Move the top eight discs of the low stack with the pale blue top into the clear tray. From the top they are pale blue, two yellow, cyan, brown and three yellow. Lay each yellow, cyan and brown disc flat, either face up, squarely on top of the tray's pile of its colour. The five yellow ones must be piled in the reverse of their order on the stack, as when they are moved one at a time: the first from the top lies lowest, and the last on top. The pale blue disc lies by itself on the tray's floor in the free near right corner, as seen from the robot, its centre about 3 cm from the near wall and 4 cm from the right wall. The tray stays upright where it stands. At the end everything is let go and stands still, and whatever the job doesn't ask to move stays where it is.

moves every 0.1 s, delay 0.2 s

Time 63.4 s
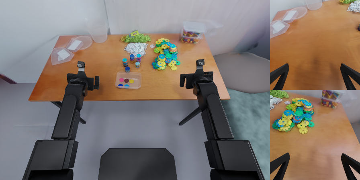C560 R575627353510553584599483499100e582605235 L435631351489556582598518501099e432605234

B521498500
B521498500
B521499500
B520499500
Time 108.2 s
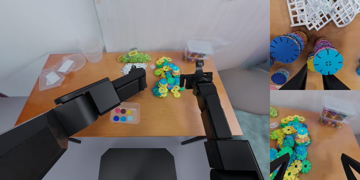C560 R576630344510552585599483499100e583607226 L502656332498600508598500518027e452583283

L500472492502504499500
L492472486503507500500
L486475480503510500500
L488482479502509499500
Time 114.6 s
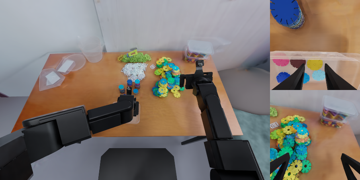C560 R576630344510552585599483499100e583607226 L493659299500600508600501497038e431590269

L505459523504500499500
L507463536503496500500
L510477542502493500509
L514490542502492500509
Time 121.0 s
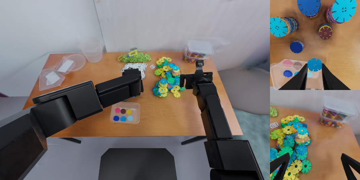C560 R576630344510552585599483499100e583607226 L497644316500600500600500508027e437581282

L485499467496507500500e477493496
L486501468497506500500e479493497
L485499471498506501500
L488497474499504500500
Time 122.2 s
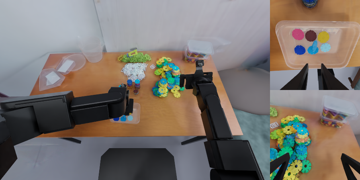C560 R576630344510552585599483499100e583607226 L487645293501600493600499496024e422580276

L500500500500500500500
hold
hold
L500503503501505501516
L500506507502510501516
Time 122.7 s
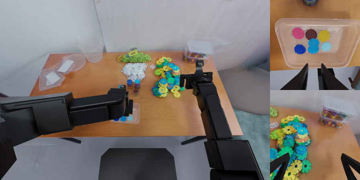C560 R576630344510552585599483499100e583607226 L487645292501600493600498496024e422580276

L497514510502512502509
L496516516503511502500
L494512513503506503500
L494511508502501503500
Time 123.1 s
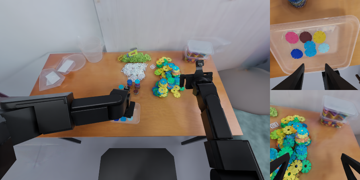C560 R576630344510552585599483499100e583607226 L488650293502600494598497479039e422579276

L497511506
L498511504
L501509502
L502509499
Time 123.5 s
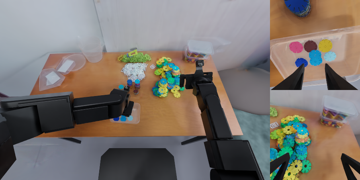C560 R576630344510552585599483499100e583607226 L486653297499600496598500478039e422580276

L502509498
L501509499
L501509499
L501507499
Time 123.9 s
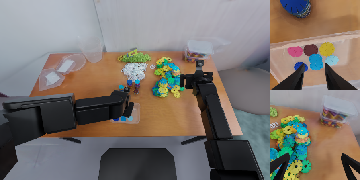C560 R576630344510552585599483499100e583607226 L486656296498600496597501477039e423581276

L502503499
L503501500
L503500501
L503500501
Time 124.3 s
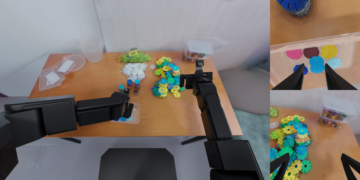C560 R576630344510552585599483499100e583607226 L486658296498600496597501477039e424581275

L502500501
L502500501
hold
hold
hold
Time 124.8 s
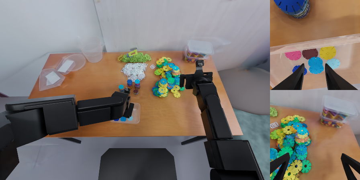C560 R576630344510552585599483499100e583607226 L486658296498600496597501478039e424582275

hold
L500501500
L500503500
L500504499
L500504499
L500503500
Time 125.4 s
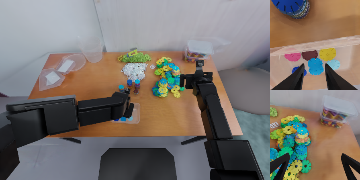C560 R576630344510552585599483499100e583607226 L486659296498600496597501478039e424582275

hold
hold
hold
hold
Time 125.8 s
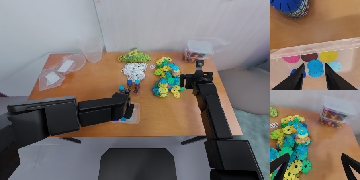C560 R576630344510552585599483499100e583607226 L486660296498600496597501478039e425582275

hold
L500500500500500500495
L500499500500500500495
L500499500500500500495
L500499500500500500495
L500499500500500500495
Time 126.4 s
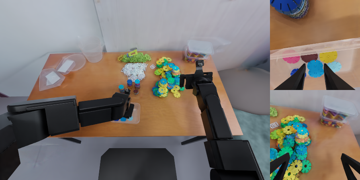C560 R576630344510552585599483499100e583607226 L486660296498600496597501478034e425582275

L500499500500500500495
L500499500500500500495
hold
hold
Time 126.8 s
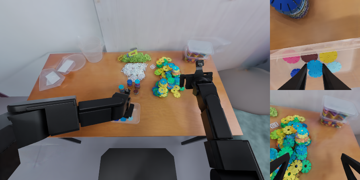C560 R576630344510552585599483499100e583607226 L486660296498600496597501478028e425582275

L500495500
L500491500500500500509
L499488498500498500500
L499487495501495499500
L499491493501492499500
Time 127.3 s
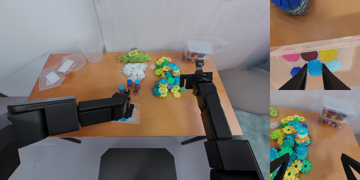C560 R576630344510552585599483499100e583607226 L486659295498600495598501480028e425583274

L498495491501491499500
L497500488500493500500
L498502491500496500500
L498503497501497500500
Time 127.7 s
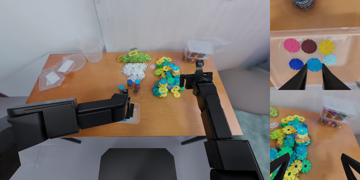C560 R576630344510552585599483499100e583607226 L487657292499600495600500491028e424584273

L498502498
L497504498
L497506500
L496504501
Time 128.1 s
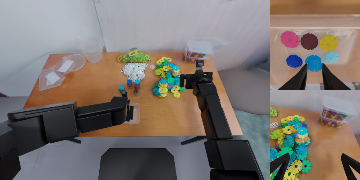C560 R576630344510552585599483499100e583607226 L487658290500600496600500494028e424586270

L496503501
L497501501
L497500502
L497500501
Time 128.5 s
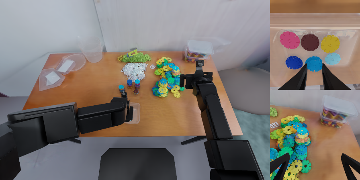C560 R576630344510552585599483499100e583607226 L486659291499600496600501494028e424586270

L498500501
L498501501
L498501501
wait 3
L500499500500499500514
L499499500500499500511
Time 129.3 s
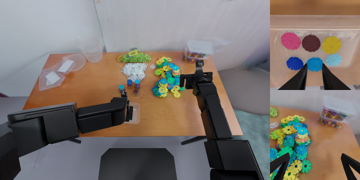C560 R576630344510552585599483499100e583607226 L486659291499600496600501494028e424586270

L500499500500500500506
hold
hold
hold
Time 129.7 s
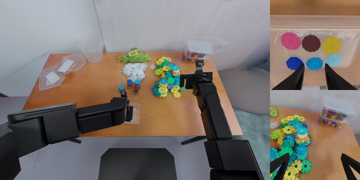C560 R576630344510552585599483499100e583607226 L486659291499600496600501495039e424586270

L500494500
L500488501
L502475504
L503464507
L507460524504501499500
L512463534504500499500
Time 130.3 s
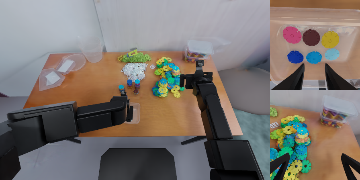C560 R576630344510552585599483499100e583607226 L487653291499600494600501497039e424584273

L516477539505496500508
L521490539506494500508
L520499533505493500505
L515500535505492500500
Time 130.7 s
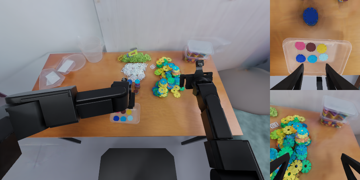C560 R576630344510552585599483499100e583607226 L491644304499600500600501500046e427578280

L514499537505491500500
L515497538505491500500
L517499538505494500500
L516502537503495500500
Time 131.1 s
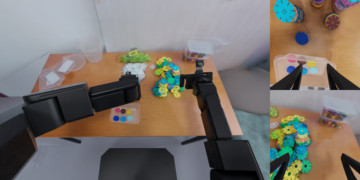C560 R576630344510552585599483499100e583607226 L496645316499600506599501512046e437580283

L512504532502495501500e526501505
L506500521502497501500e516501502
L503506512
L503511509
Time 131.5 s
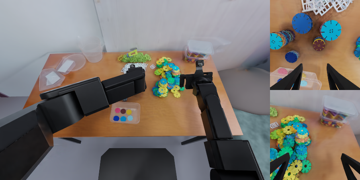C560 R576630344510552585599483499100e583607226 L501646328498599511599500516046e445580285

L504513509
L505511505
L503508501
L501507500
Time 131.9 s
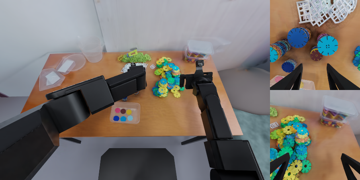C560 R576630344510552585599483499100e583607226 L502650331498599511599501516046e448581285

L503507499
L504508498
L504508498
L503508497
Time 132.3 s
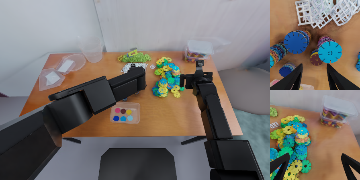C560 R576630344510552585599483499100e583607226 L501653332497599511599501516046e450581284

L503505498
L503502498
L504500499
L504499499
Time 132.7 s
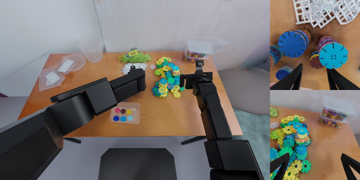C560 R576630344510552585599483499100e583607226 L501655331497599511599501516046e451582284

L504499499
L504499499
L504500499
L502500499
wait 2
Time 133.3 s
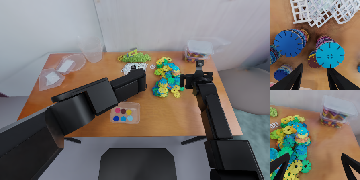C560 R576630344510552585599483499100e583607226 L502655331498599511599501516046e451582283

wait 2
L500501501
L500502503
L500503502
L501502501
hold
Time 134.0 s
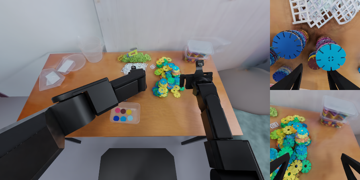C560 R576630344510552585599483499100e583607226 L502656332498599510599501516046e451582283

L501501500
hold
hold
hold
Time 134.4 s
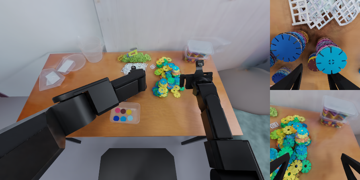C560 R576630344510552585599483499100e583607226 L502656332498599511599501517046e452583283

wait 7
L500500500
hold
hold
hold
hold
hold
L500499500500500500495
L500499500500500500495
L500499500500500500495
L500499500500500500495
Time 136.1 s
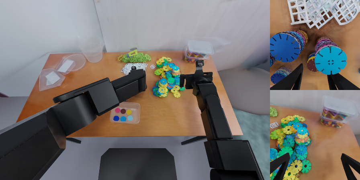C560 R576630344510552585599483499100e583607226 L502657332498599510599501516041e452583283

L500499500500500500495
L500499500500500500495
L500499500500500500495
L500499500500500500495
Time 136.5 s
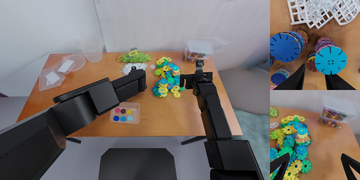C560 R576630344510552585599483499100e583607226 L502657332498599510599501516035e452583283

L500499500500500500495
L500499500500500500495
L500499500500500500495
hold
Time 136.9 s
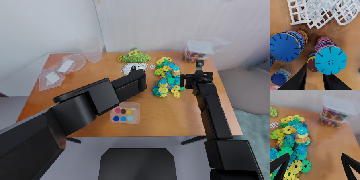C560 R576630344510552585599483499100e583607226 L502657332498599510599501516028e452583283

hold
L500494499
L500489498
L499478496501502500500
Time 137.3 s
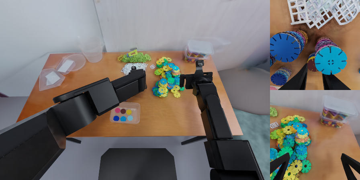C560 R576630344510552585599483499100e583607226 L502657331497600510598501517027e452583283

L497470494501503500500
L485471490503507501500
L478474486504509500500
L479482482503509500500
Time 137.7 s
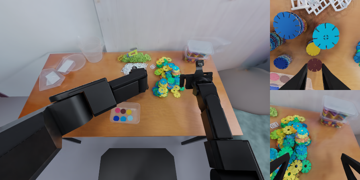C560 R576630344510552585599483499100e583607226 L503649326499600507599500515027e446581283

L480489477502509501500
L482493471501509501500
L481497470501509500500
L479501469500507501500
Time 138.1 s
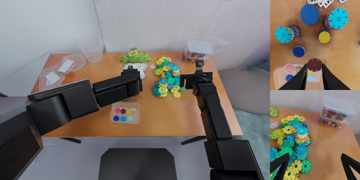C560 R576630344510552585599483499100e583607226 L496643319500599510600499504027e434580282

L480500470500506501500
L484499474500506500500
L488500483500504500500
L490503486
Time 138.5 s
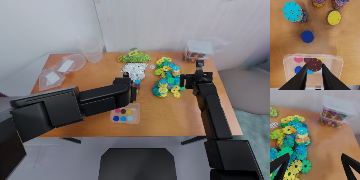C560 R576630344510552585599483499100e583607226 L489643308501600510600499497027e426580278

L491504488
L489506486
L488506488
L491504492
